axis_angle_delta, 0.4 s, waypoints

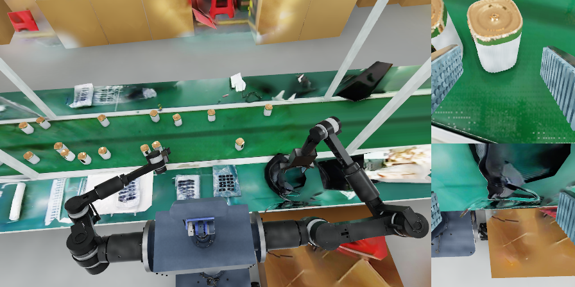R 321 -442 281, 1 -1 -100, -3 -100 1, 84. L 606 269 76, 70 19 -69, 27 -96 0, 61. Camera -137 -40 1398, 50 -3 -87, -8 -100 -1

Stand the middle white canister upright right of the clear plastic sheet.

right position: 0.0 0.0 0.0
left position: 1.3 0.0 0.4; rotation: 0.00 0.01 1.00 15.4; gripper: 6.2
